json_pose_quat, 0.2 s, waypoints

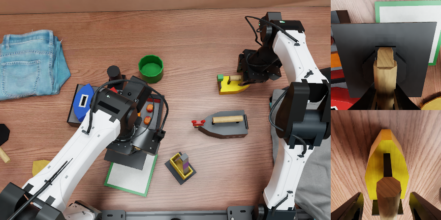R 436 -230 69, -3 27 -96, -100 -4 2, 50. L 212 134 134, -3 4 -100, -95 31 4, 17. Camera 25 31 893, 34 -1 -94, -3 -100 0
{"right": {"position": [0.436, -0.230, 0.069], "rotation": [0.089, -0.712, 0.688, 0.106], "gripper": 0.050}, "left": {"position": [0.212, 0.134, 0.134], "rotation": [0.003, 0.586, -0.810, -0.026], "gripper": 0.017}}

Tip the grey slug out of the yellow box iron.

{"right": {"rotation": [0.088, -0.712, 0.688, 0.106], "gripper": 0.049}, "left": {"position": [0.179, 0.140, 0.131], "rotation": [0.000, 0.577, -0.816, -0.011], "gripper": 0.000}}
